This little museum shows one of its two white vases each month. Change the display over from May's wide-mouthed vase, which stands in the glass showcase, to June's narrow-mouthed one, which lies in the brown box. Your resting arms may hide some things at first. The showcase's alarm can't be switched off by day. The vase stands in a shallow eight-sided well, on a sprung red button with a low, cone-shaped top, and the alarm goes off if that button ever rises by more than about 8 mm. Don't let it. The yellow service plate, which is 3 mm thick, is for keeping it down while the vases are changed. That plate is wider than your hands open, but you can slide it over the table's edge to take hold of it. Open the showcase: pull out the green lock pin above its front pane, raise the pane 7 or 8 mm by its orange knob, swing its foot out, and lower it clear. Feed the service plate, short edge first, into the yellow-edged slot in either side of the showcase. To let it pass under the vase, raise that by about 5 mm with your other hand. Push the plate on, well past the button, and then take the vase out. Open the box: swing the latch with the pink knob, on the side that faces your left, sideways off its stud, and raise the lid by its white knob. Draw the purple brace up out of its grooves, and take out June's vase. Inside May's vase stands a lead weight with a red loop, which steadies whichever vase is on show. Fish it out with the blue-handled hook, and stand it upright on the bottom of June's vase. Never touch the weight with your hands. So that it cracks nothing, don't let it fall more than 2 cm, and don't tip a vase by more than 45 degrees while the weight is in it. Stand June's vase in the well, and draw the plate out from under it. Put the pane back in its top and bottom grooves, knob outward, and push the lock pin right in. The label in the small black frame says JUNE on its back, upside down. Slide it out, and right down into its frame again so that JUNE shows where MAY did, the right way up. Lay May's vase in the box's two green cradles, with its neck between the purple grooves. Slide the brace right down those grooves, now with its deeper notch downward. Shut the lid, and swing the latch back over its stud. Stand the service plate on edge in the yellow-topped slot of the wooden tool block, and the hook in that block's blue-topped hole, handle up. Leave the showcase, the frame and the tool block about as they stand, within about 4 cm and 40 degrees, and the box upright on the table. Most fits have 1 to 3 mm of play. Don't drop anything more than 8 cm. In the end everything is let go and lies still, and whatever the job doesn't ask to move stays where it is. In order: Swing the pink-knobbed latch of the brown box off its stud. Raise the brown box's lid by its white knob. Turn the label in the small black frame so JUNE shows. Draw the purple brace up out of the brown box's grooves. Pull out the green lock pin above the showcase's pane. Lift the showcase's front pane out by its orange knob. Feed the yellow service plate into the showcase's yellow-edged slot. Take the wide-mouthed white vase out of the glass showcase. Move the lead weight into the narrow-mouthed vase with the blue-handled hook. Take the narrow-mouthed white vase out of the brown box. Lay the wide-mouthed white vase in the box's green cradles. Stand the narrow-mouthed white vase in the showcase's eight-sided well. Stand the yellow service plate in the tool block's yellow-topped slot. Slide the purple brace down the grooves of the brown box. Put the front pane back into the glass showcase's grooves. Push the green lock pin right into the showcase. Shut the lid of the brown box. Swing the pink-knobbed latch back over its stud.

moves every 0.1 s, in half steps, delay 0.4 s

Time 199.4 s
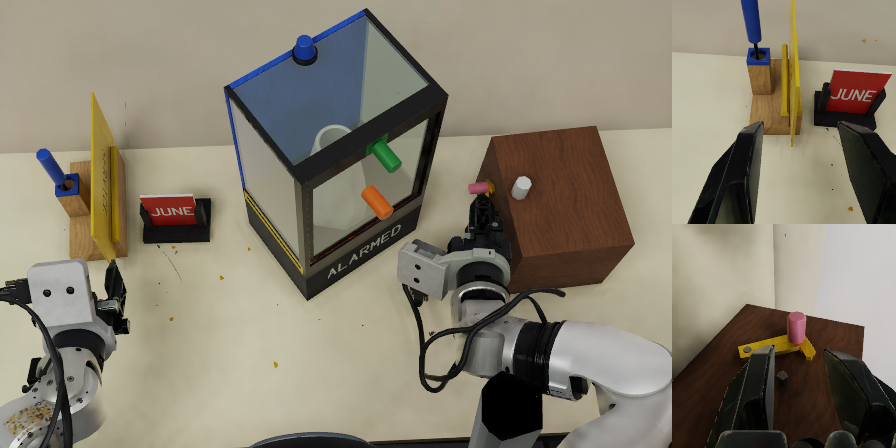C563 R550702358512530595494405530027e564662296 L441690336489540591599501512040e426683257

R501506518
R504512534
R509516549500500500500
R513516551
R510510533
R509504517
R506500504500500498495
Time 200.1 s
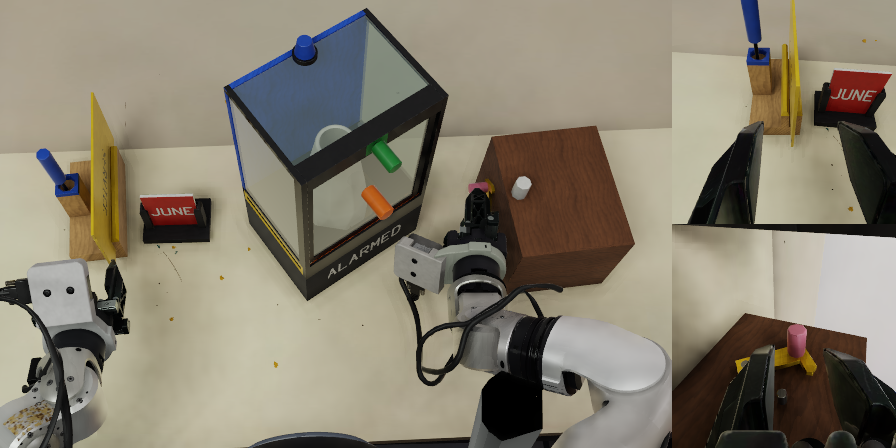C563 R549703361511529595494405530027e562662297 L441690336489540591599501512040e426683257

R504500502500500498495
R502500502500500500495
R504500502500500500495
R504500502500500500495
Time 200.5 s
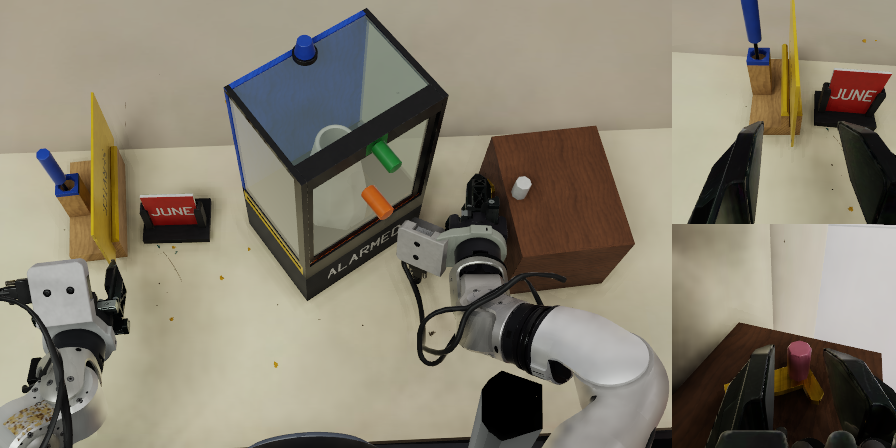C563 R550705366510529595494405530026e560664298 L441690336489540591599501512040e426683257

R502500500500500500495
R504498500500500500495
R502498500500500500495
R500500500500500500495
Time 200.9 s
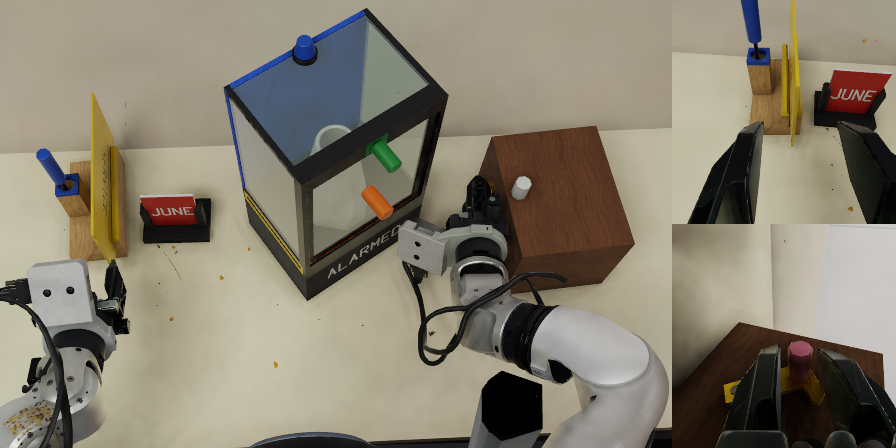C563 R550705366510529595494405530020e560664298 L441690336489540591599501512040e426683257

R500498500502500500495
R500498500502500500495
R500498500502500500495
R500498500502500500495
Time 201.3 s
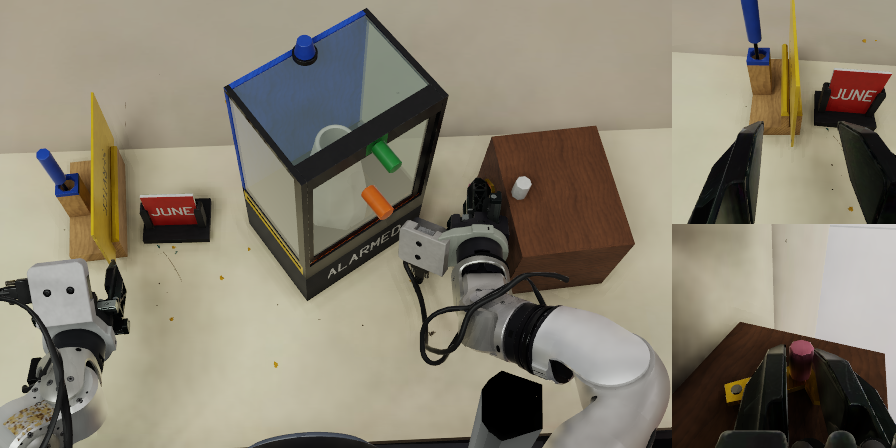C563 R550705366510530595494405531014e560663298 L441690336489540591599501512040e426683257

R500492492514502501508
R501486484526504502500
R503484478532504504500
R503486476534504504500
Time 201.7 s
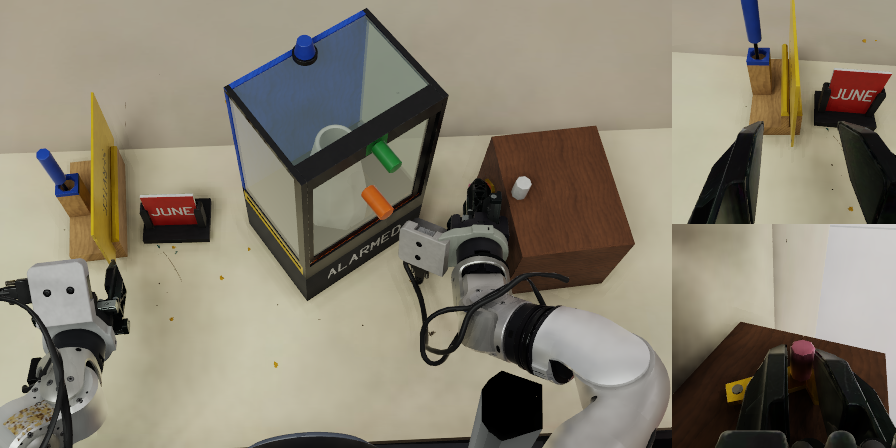C563 R550705366510530595494405531013e560663298 L441690336489540591599501512040e426683257

R503488476534504504500
R503492476532504504500
R501494484520502503500
R498496494510500503500
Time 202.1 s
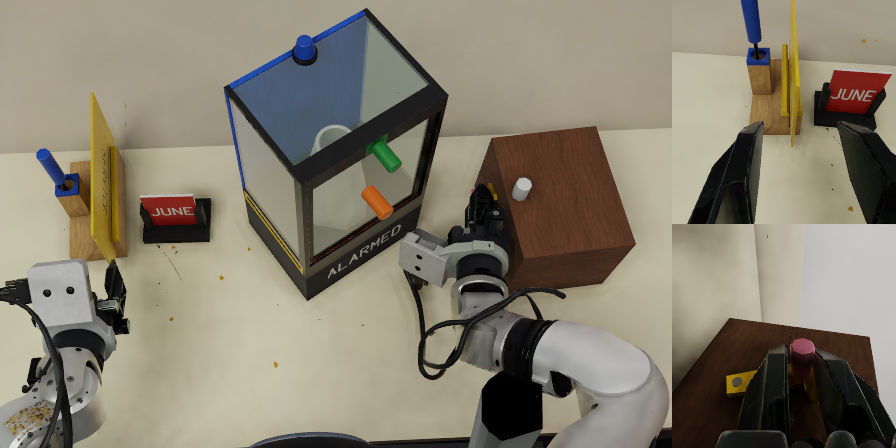C563 R551704363511516598495401516013e561667296 L441690336489540591599501512040e426683257

hold
hold
R498498500502500500522
R498498500502500500522
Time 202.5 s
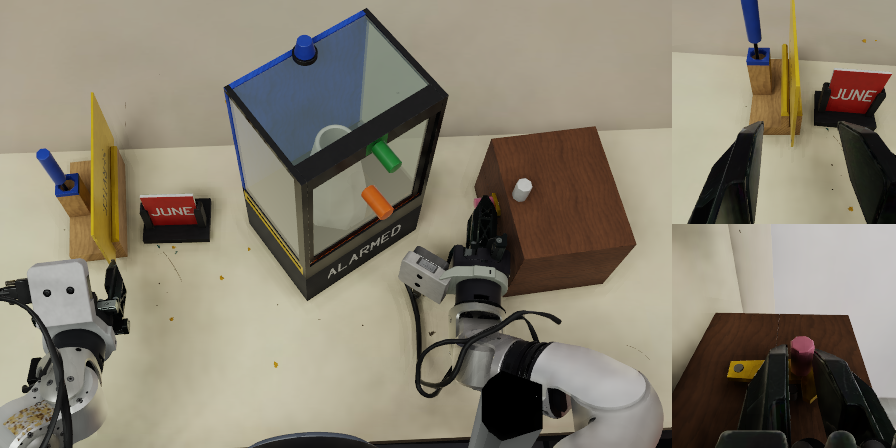C563 R551703360513500599497400501012e562672294 L441690336489540591599501512040e426683257

R498504500498500500512
R498508498
R498506498
R500506500
